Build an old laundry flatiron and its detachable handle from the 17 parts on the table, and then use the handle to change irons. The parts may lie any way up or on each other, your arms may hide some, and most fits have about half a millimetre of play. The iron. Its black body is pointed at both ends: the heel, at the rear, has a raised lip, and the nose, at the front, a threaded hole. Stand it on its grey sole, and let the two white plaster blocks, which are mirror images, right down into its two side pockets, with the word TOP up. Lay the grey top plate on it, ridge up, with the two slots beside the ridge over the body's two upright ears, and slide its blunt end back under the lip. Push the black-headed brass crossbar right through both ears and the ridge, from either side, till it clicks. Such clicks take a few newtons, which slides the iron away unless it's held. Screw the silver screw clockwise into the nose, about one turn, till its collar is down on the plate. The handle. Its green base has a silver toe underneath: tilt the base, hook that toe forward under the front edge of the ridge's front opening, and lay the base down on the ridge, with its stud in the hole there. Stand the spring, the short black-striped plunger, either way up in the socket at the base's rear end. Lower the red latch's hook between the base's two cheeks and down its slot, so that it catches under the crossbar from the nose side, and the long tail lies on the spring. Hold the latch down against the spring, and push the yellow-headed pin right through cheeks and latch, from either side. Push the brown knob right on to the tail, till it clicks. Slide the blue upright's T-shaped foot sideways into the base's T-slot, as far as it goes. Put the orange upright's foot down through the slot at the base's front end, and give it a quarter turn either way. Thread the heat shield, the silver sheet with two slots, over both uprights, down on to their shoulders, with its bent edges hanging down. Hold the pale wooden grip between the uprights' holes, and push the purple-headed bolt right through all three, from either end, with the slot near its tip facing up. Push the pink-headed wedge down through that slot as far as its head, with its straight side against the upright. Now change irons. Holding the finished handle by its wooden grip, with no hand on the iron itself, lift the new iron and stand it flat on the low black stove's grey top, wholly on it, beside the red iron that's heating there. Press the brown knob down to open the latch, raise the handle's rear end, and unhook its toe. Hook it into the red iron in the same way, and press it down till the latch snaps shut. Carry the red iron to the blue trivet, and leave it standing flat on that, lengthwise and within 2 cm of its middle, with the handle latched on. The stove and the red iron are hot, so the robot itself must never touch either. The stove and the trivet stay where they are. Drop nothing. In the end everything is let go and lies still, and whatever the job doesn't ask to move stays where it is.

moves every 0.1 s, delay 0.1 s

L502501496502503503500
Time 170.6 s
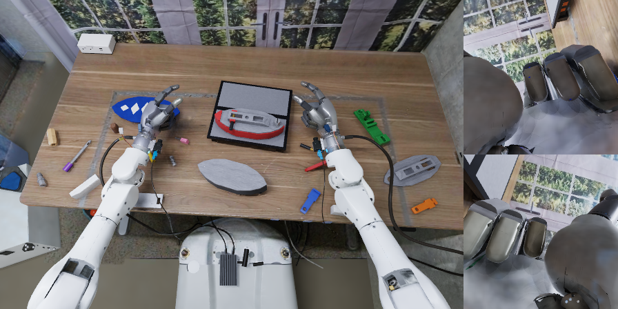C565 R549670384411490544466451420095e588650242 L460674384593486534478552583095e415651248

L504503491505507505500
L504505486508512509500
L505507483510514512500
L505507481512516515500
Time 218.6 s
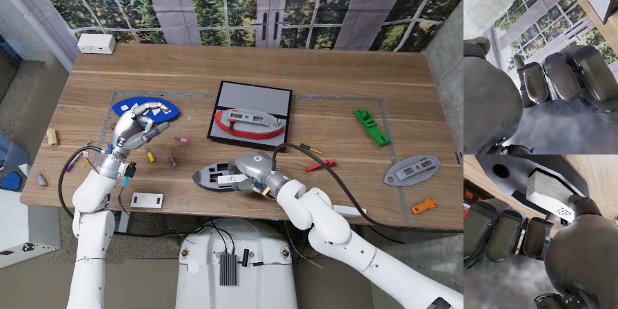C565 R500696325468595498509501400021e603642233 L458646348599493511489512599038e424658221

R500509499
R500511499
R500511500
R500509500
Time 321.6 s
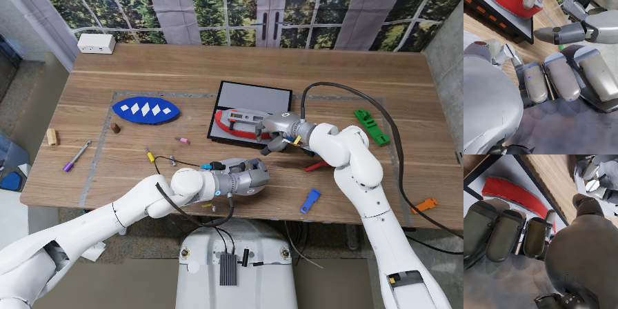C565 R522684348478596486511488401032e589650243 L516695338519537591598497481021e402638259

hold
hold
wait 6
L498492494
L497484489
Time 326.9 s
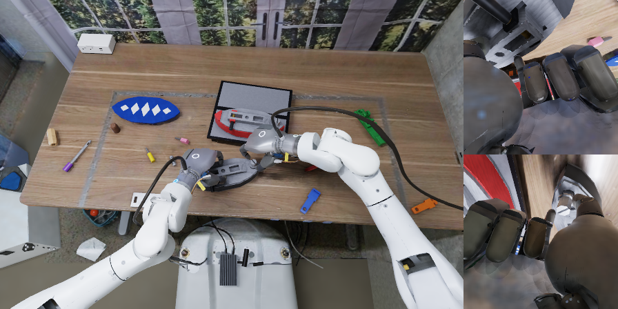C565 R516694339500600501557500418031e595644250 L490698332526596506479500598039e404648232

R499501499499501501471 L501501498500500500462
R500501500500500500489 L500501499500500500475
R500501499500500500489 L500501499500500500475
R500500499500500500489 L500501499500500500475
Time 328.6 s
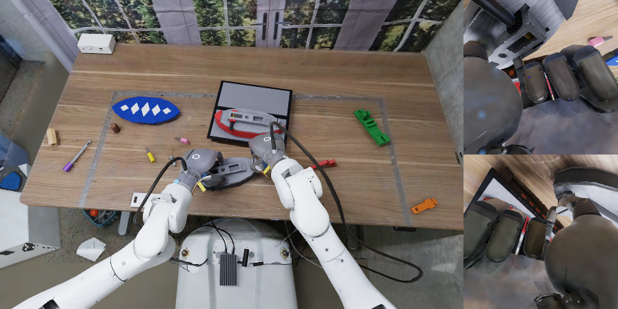C565 R517694339501600501481501402014e574658227 L491698332526596506479500598028e404649232

R495502498500506502490
R497502499500500500519
R497502499500500500519
R498502499499500500512
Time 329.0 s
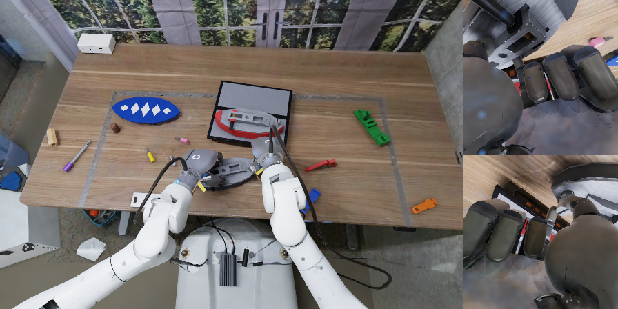C565 R516695338500600501468501405021e566660225 L491699332526596506479500598028e404649232

hold
R500499502
R500498502
hold
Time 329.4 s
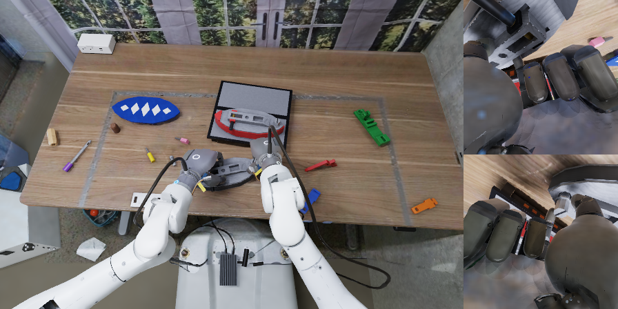C565 R516695338500600500468500405028e566660225 L491699332526596506479500598028e404649232

hold
hold
R500500500500477500500
R500500500500455500500
R516495508504448498500
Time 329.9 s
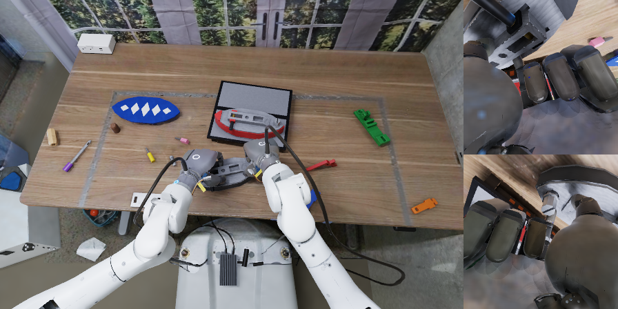C565 R511697336497600497491497400028e573657229 L491699332526596506479500598028e404649232

R518492513504448498500
R516496513503452497500e540454573
R513496514503471498500
R509498511501471498500
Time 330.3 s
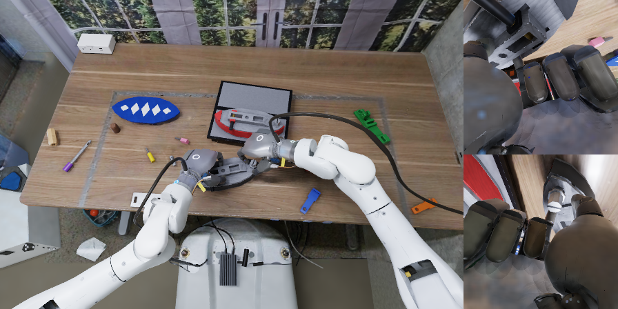C565 R514695337499600500557501418028e596643249 L491699332526596506479500598028e404649232

R501500502500476499500
R504497507500468499500
R500498503500453500500
R502496505500467499500e467454568
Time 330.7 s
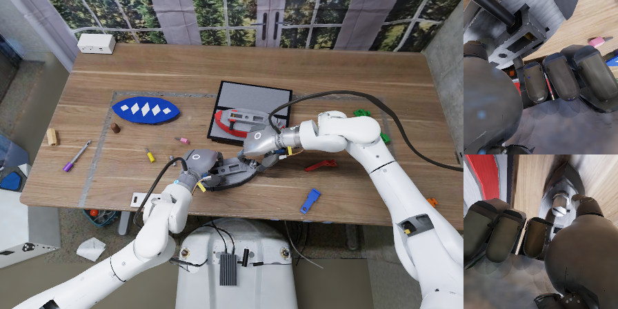C565 R515697338499600501586501448028e593634268 L491699332526596506479500598028e404649232

R505491503498484499500e483470537
R504494503499496499471
R501500500500500499471
R501501498500500499488
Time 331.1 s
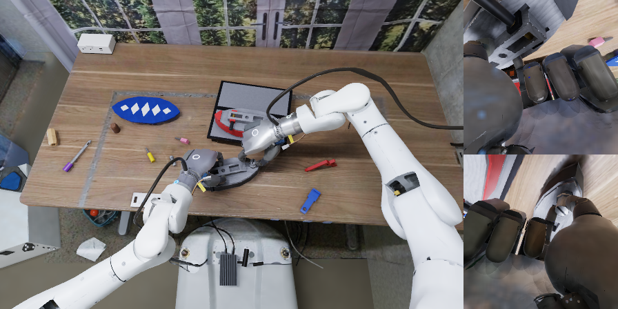C565 R515695339500600501595500468015e586623283 L491699332526596506479500598028e404649232

R501501498499500500488
R501501498499500500488
hold
hold
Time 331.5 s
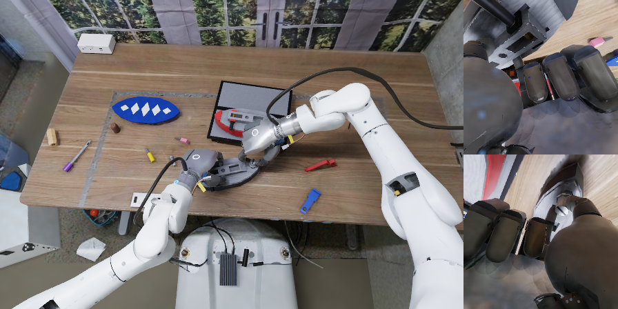C565 R515695339500600500594500467015e586624283 L491699332526596506479500598028e404649232

hold
hold
R501501499500522500490
R500502501501540500490
R504503495499535501490e540527436 L502500499
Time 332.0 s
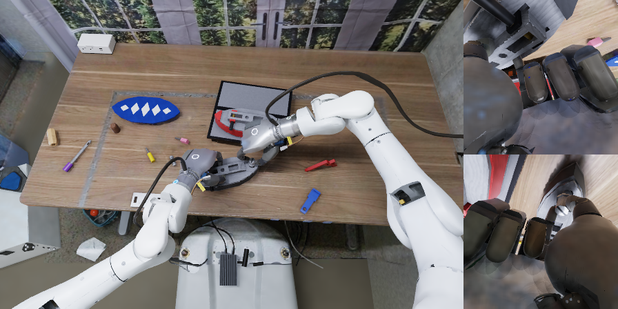C565 R515695340500600501588500453015e591627277 L490699332526596506478500598028e404649232

R503503493499535501490e528522438 L503500498
R502502494499526500490 L503500499
R501503494499530500490 L502500499
R502502496499525500490 L502500499
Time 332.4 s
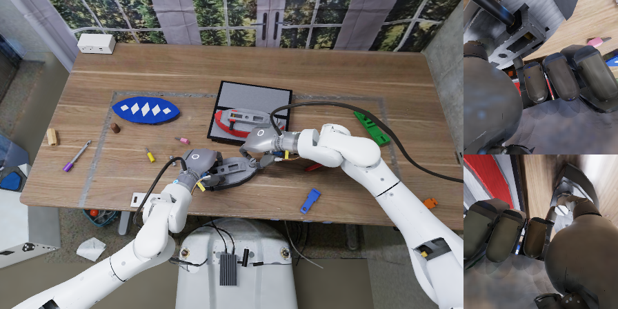C565 R515695340500600501558501419015e601637254 L490699332526596506478500598028e404649232

R501503495500531501490
R501502496499525501490
R501502495499534502490
R501503497499545500490
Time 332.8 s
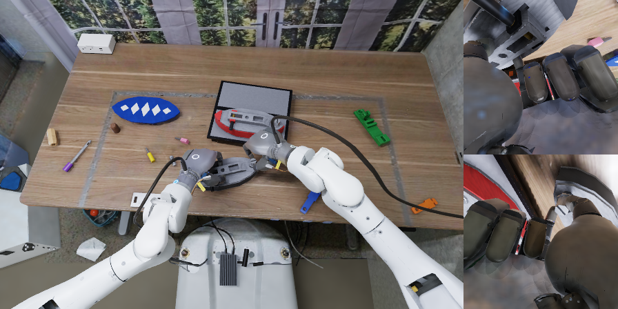C565 R516695339501600501522501402015e597645241 L491699332526596506479500598028e404649232

R499502496499533502490
R499502496499534503490
R500502498499525501490
R496502498499510502490
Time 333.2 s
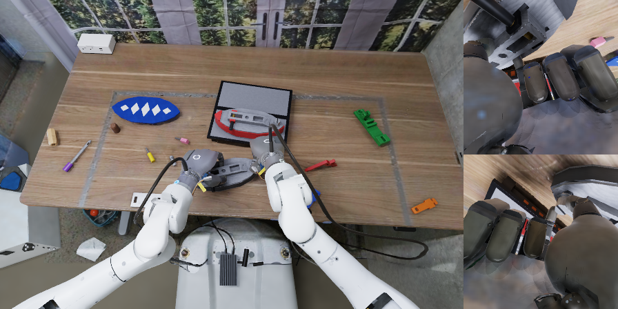C565 R516695339501600501473501404015e580656234 L491699331526596506479500598028e404649232

R498502499499501501518
R499502499500500501518
R499502499500500501513
hold
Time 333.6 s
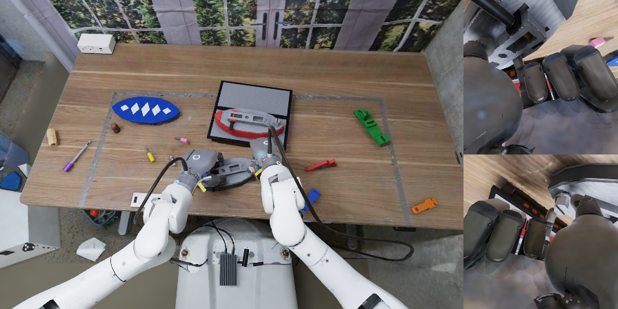C565 R516696338500600500468500405027e577657233 L491699332526596506479500598028e404649232

hold
hold
hold
hold
hold
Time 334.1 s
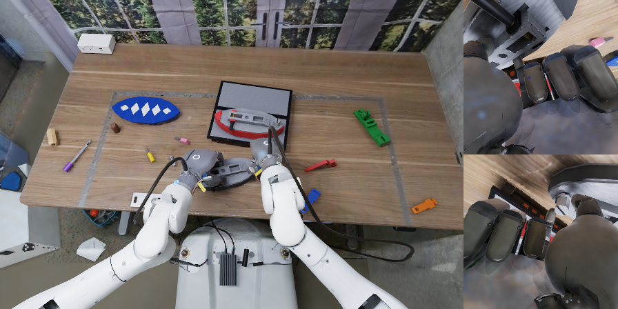C565 R516696338500600500468500405028e578656233 L491699332526596506479500598028e404649232

R501500501500481500500
R500499500500478500500
R511494506502469498500
R500496503501453500500
R512496510503454497500
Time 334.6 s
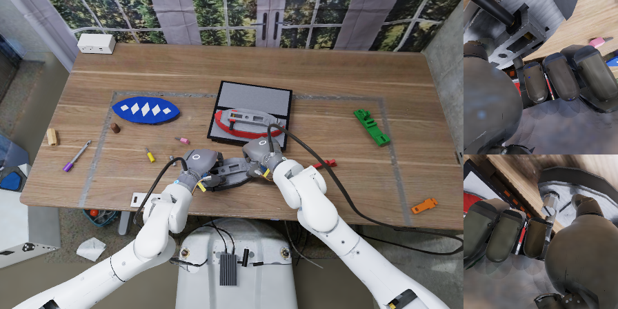C565 R512697336497600498510498401028e592649237 L491699332526596506479500598028e404649232

R514493513503470498500
R509495512502471498500
R503498506501476499500
R504498509502472499500
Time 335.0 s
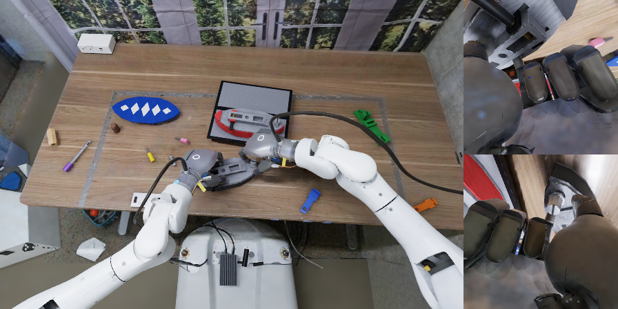C565 R515696337499600499556500417028e602636252 L491699332526596506479500598028e404649232

R502498504501476500500
R502497506500466499500
R500498505501453499500
R500495506500466499500e457464567
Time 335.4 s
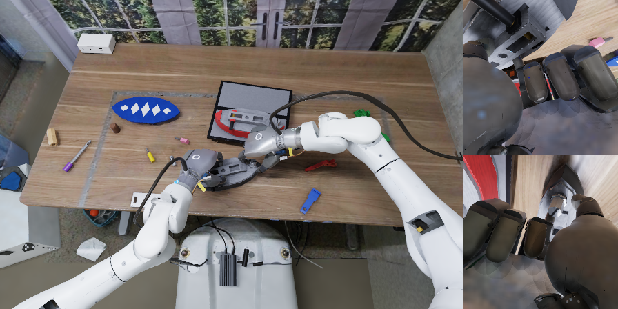C565 R516697337499600501586501449028e597630269 L491699332526596506479500598028e404649232

R501490504497486499500e479475535
R503495504499497498471
R501500500500499499471
R500500499500499500488
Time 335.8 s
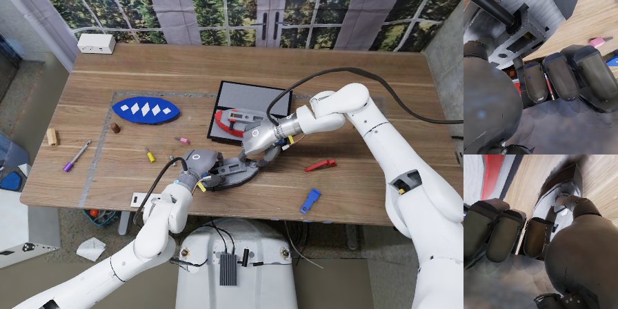C565 R516696339500600500595500467015e587622284 L491699332526596506479500598028e404649232

R500500499500499500488
R500500499500500499488
hold
hold
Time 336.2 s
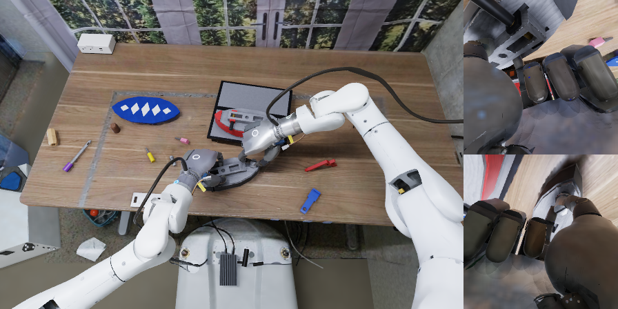C565 R516695339500600500595500468015e587622284 L491699332526596506479500598028e404649232

hold
hold
R500501499500522500490
R499502501501540501490
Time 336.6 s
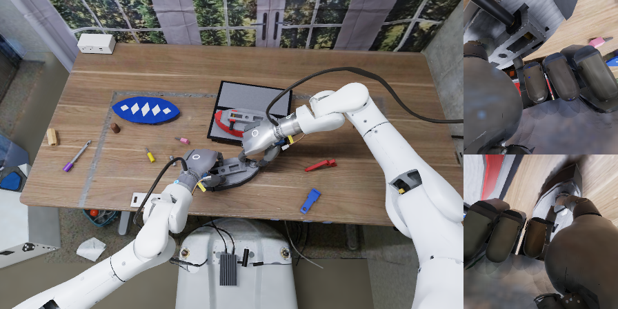C565 R515695340500600501593500463015e589623281 L490699332526596506478500598028e404649232

R505504494499534500490e541524438 L503500498
R504504492499534499490e530518442 L504500497
R503503494499526499490 L504500497
R502504495499530500490 L503500497
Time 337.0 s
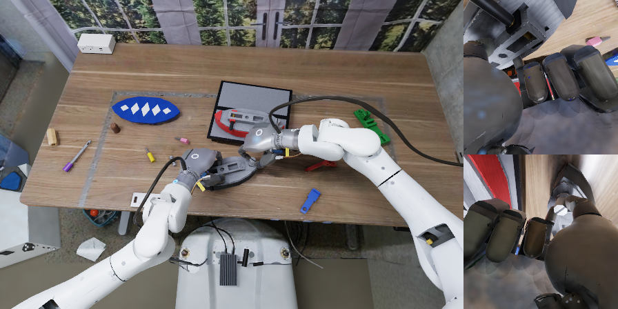C565 R515695340500600501566501425014e602632260 L490699332526596506478499598028e404649232

R503503496499526500490 L503500498
R503504495499531500490 L503500498
R504503497499525500490 L503500497
R502504494498531501490 L503500498
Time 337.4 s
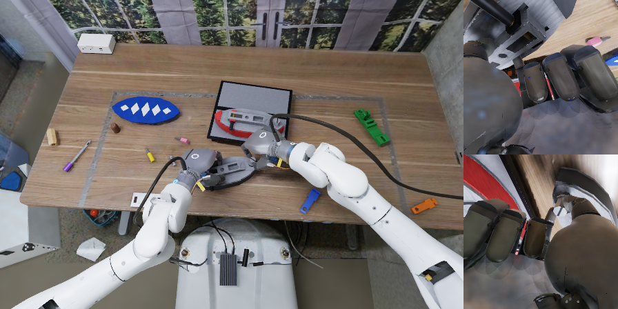C565 R515695340500600502532502405012e602639246 L490699332526596506478499598028e404649232

R501503496498525501492 L503500498
R499503495499534502492 L502500499
R500503496499547501493 L502500499
R497503495498533503493
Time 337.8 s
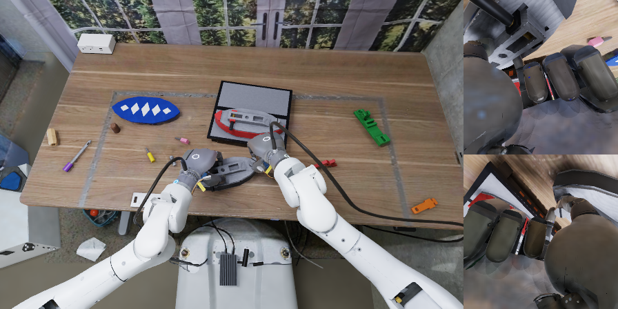C565 R517695339502600502487502401010e592649239 L491699332526596506479500598028e404649232

R494503496498511503494e480509500
R496502498499501501526
R497502498499500500527
R498502498499500500517
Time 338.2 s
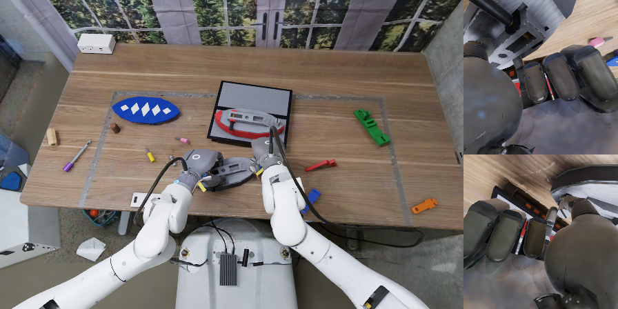C565 R516696339500600501468501405019e581655238 L491699332526596506479500598028e404649232

hold
hold
hold
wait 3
R500501501500480500500
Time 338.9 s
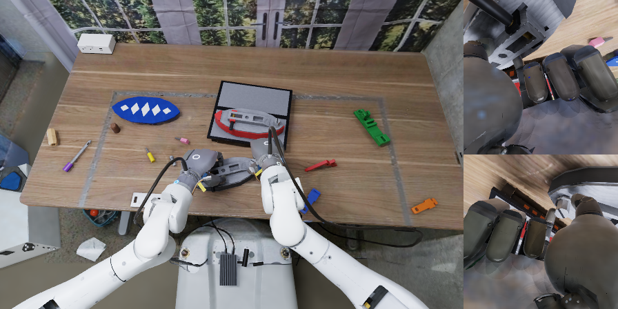C565 R516696338500600500468500405028e583654238 L491699332526596506479500598028e404649232

R500500500500477500500
R510496503502468498500
R502498502501457499500
R512497506502471498500
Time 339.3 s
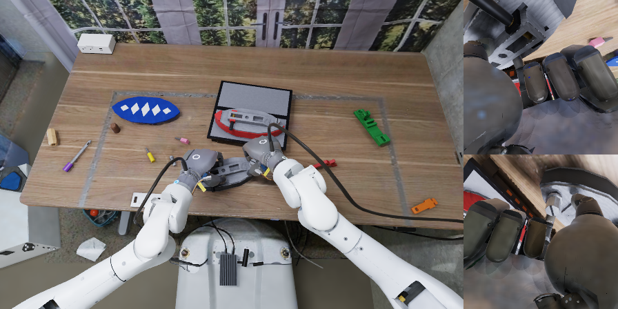C565 R513697336498600498510499400028e596646241 L491699332526596506479500598028e404649232

R512496512503473498500
R504499504501476499500
R508499508501473498500
R503499504501476500500
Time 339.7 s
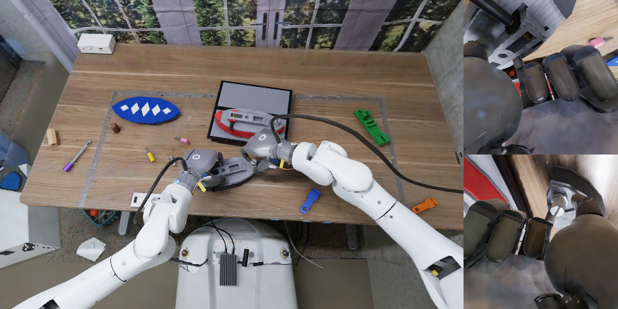C565 R515697337499600500548500412028e605635251 L491699332526596506479500598028e404649232

R505499508501472499500
R502499503500476499500
R503498506500467499500
R502499504501453500500
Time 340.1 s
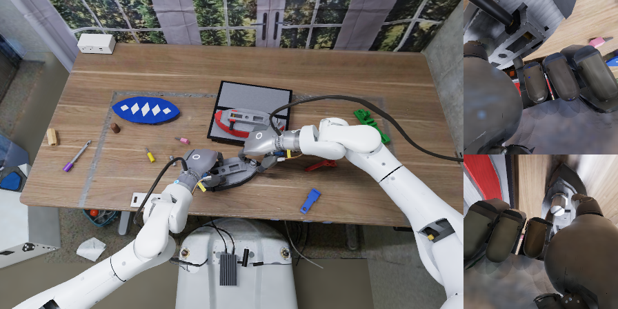C565 R515697338500600500578500437028e600628266 L491699332526596506479500598028e404649232

R502497504499467499500e455469563
R503493502497486499500e477479532
R504497503499497499471
R502501500500500499471
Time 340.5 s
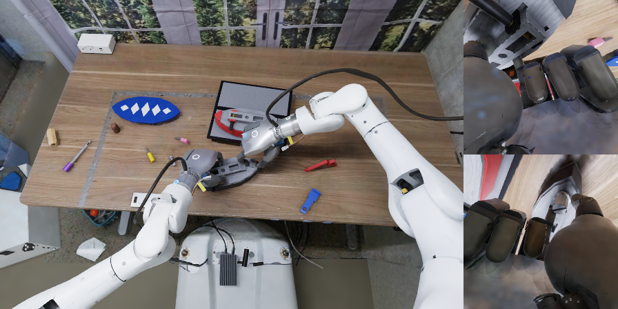C565 R515696339499600500595501468022e588621284 L491699332526596506479500598028e404649232

R501501498500500499488
R501501498500500500488
R501502498499500500488
R501502498
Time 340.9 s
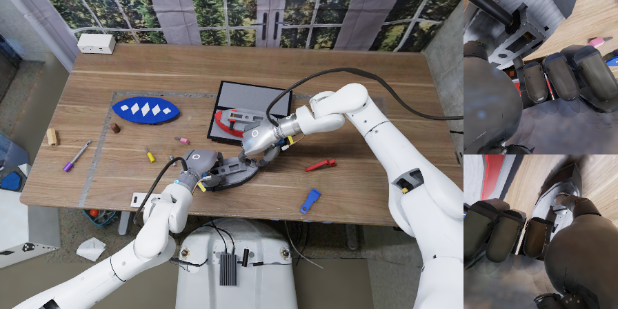C565 R516696339500600501595501467015e588620284 L491699332526596506479500598028e404649232

R501501498
hold
hold
R501501499500522500490
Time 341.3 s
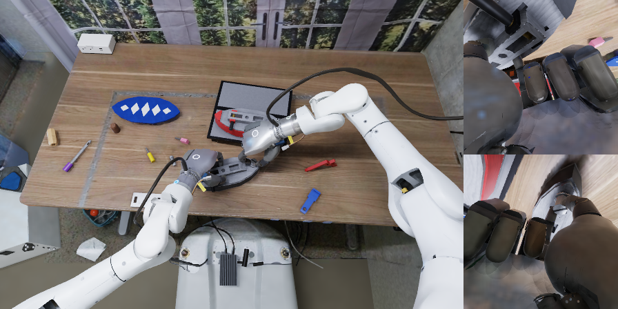C565 R516696339500600500594500467015e590621282 L491699332526596506479500598028e404649232

R500502501501540500490
R503503495499534500490e542522440
R504503495499534500490e530516444 L502500498
R503502496500526500490
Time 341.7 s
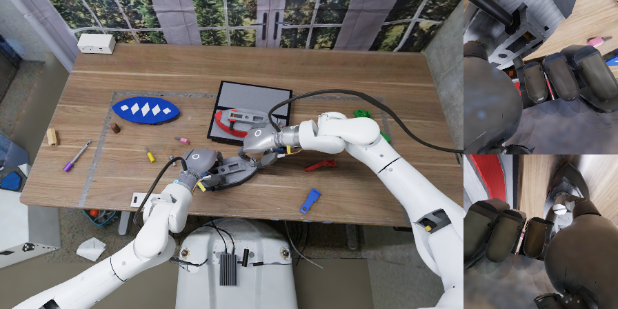C565 R515696340500600500573500432015e601628266 L491699332526596506479500598028e404649232

R502502496500529500490
R503501497499525500490
R502502497500530500490
R503501498500526500490
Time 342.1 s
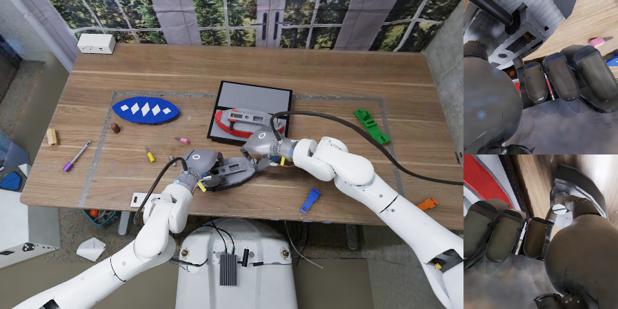C565 R515696339500600501542501409014e605634251 L491699332526596506479500598028e404649232

R502502497499532501490
R502502498499526501490
R501502497499534502490 L497500501
R501502498499547501490 L497500501
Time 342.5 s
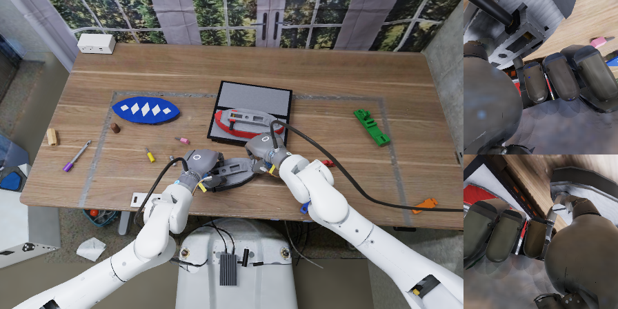C565 R516696339501600501503501400014e598644242 L492699331526596505479500598028e404649232

R500502498499533502490 L497500502
R498502499500513502490e481509500 L495500503
R500502501500503500519 L496500503
R501501501500501500519 L496500503
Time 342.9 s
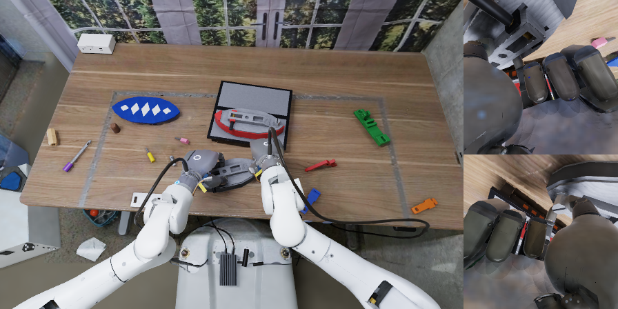C565 R516696338500600501468501405014e584653241 L492699331527596505480500598028e404649231

R502501501499500500513 L497500502
hold
R502498503
R501499502
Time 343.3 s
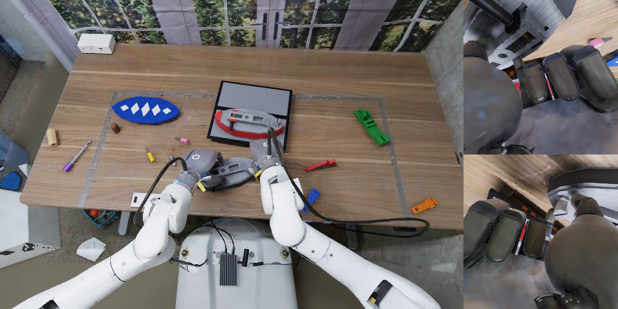C565 R516697338500600500469500405028e585652241 L491699332526596506479500598028e404649232

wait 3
R501501501500481500500
R500500500500478500500
R509495503502469499500
R500498502501458500500
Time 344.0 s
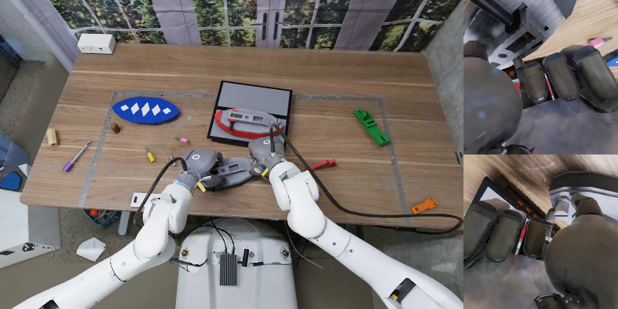C565 R515698338499600499493499400028e594646242 L491699332526596506479500598028e404649232

R511497506502470498500
R511496510503472498500
R503498503501476499500
R507500507501473498500
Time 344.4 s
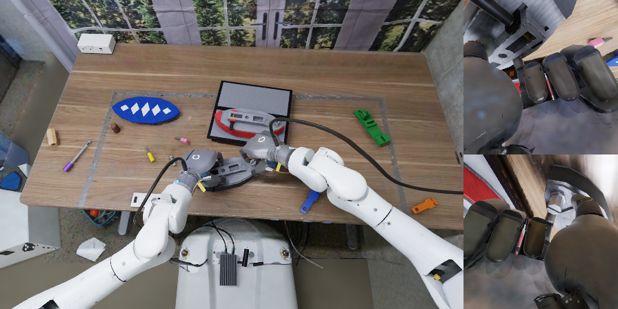C565 R515697337499600500539500408028e606634250 L491699332526596506479500598028e404649232

R503500503500475500500
R504500506500472499500
R502500504500476499500
R501499507501471499500
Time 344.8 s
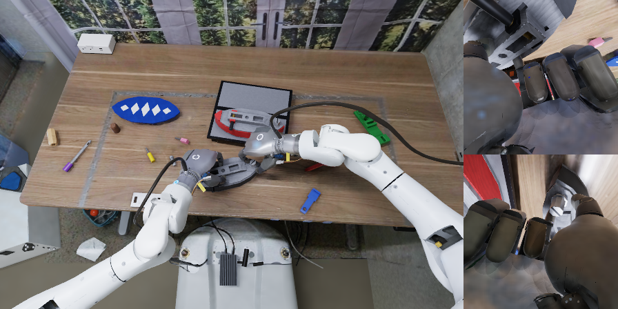C565 R515697338499600500571500430028e603628263 L491699332526596506479500598028e404649232

R502500503500475499500
R502497504499467499500
R502499503500476500500
R499494501498490500500e482486523
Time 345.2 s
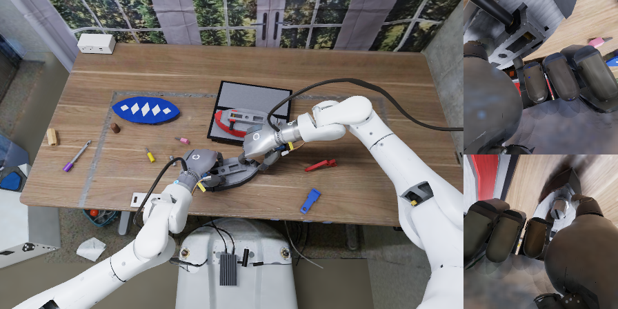C565 R516698338499600501593501463028e592623280 L491699332526596506479500598028e404649232

R502497503499499499471
R502502499499500499471
R502503498500500499487
R501503498500500499487
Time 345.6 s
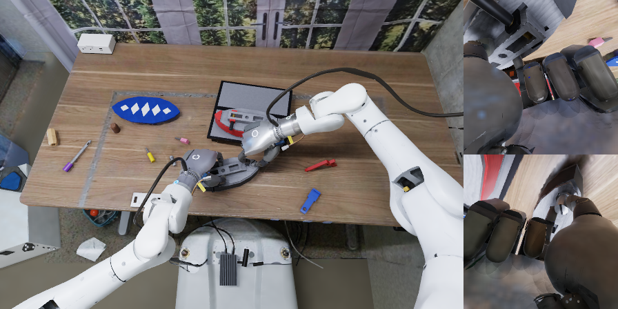C565 R515696339499600500595501468016e588619285 L491699332526596506479500598028e404649232

R502503498500500499487
R502502499
R501502499
R501502499
R501502499
R501502499
R501502499
R501502499
R501502499
R501502499500519500490
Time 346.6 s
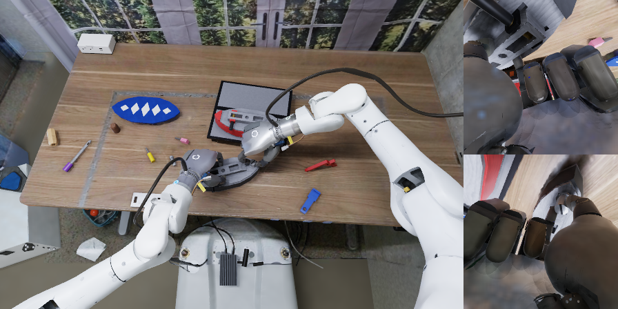C565 R515696339500600501595500468016e590620282 L491699332526596506479500598028e404649232

R501502499500539500490
R503503495499544501490
R503503493499530500490
R503503494499529500490
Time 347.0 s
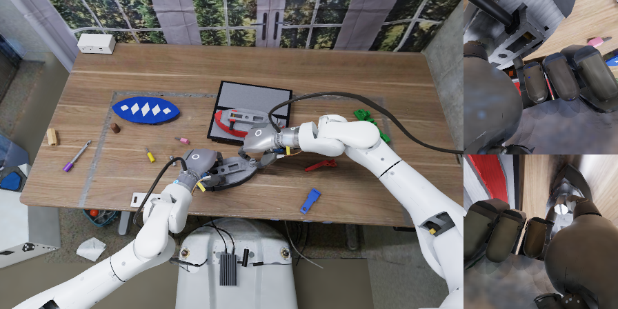C565 R515696340500600501571501430016e603628265 L491699332526596506479500598028e404649232

R502502496500522500490
R502503495500527500490
R502502496499521500490
R501502495499529501490
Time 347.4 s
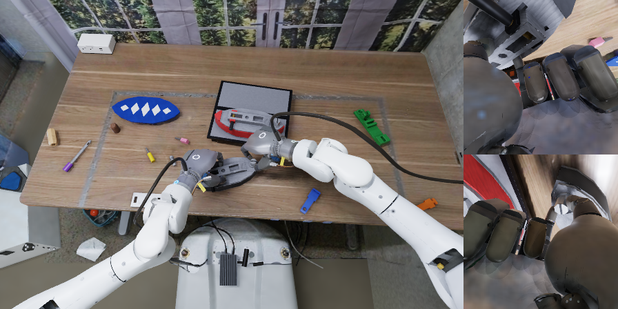C565 R516696339500600501542501409016e606633251 L491699332526596506479500598028e404649232

R501503498499538500490
R500503496499529501490
R500503496499531502490
R501503498499522501490
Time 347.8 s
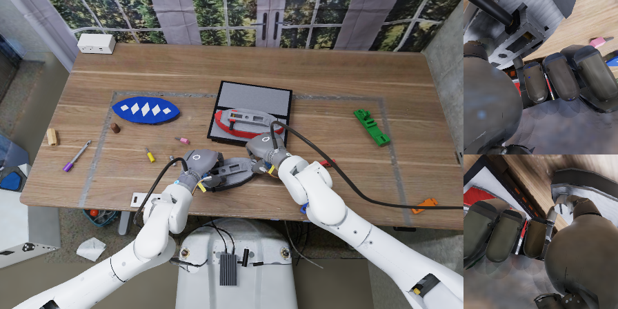C565 R516696339501600501500501400016e600643243 L491699331526596506479500598028e404649232

R499503497499508502490 L498500502
R500502499e502498503 L498500502
R500502499 L498500502
R500502499 L498500501
